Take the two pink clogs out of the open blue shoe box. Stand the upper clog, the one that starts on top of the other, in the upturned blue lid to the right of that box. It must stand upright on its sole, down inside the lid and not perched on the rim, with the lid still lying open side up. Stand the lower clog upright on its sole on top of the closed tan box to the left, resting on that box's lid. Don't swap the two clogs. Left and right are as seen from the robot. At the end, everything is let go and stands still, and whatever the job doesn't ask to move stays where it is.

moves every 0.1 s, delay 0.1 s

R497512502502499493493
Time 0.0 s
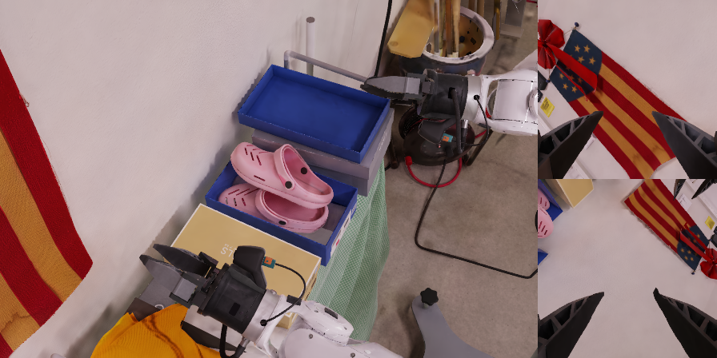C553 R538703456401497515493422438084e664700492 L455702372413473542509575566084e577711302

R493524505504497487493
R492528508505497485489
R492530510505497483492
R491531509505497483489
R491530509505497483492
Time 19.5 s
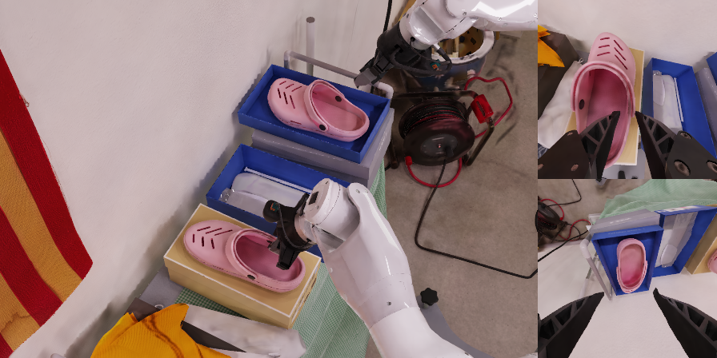C553 R545745504454586522445492417083e655694486 L500777424459585534535480592031e558731331

L519452490501501502527
L518454492501500501539
L517457493500500501526
L510474497500501501513e505483496
L502489500e503490497
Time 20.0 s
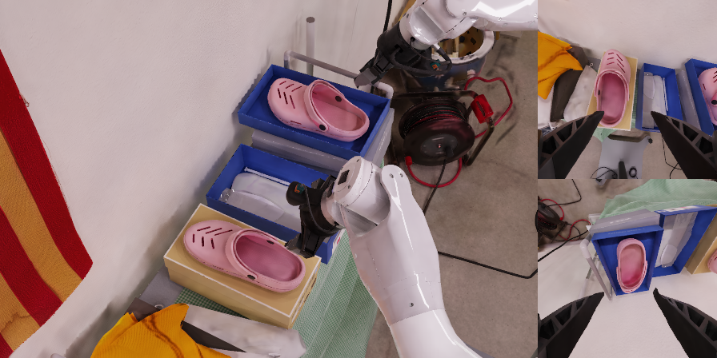C553 R545745504454586522445492417083e655694486 L509757419459584534535480591081e560724326

hold
hold
hold
hold
hold
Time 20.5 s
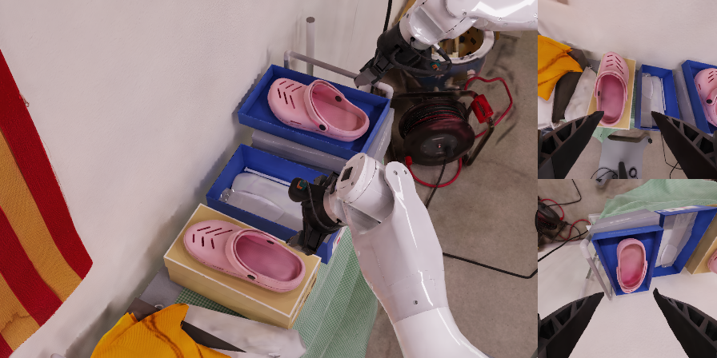C553 R545745504454586522445492417083e655694486 L510756419458584535536480591082e561721326

hold
hold
hold
hold
hold
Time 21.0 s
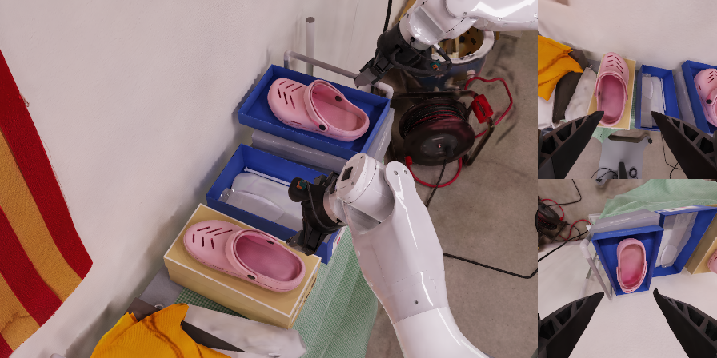C553 R545745504454586522445492417083e655694486 L510756419458584535536480591082e561721326

hold
hold
hold
hold
hold
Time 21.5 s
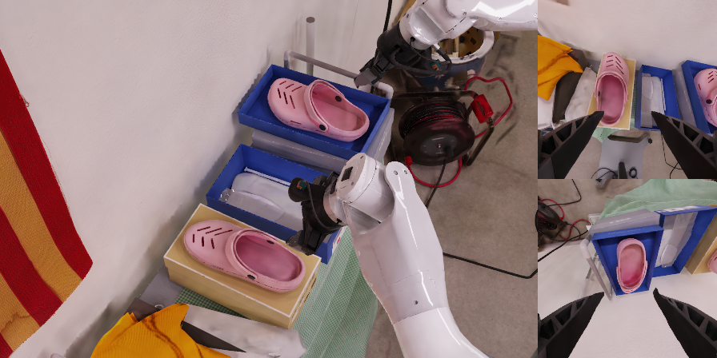C553 R545745504454586522445492417083e655694486 L510756419458584535536480591082e561721326

done
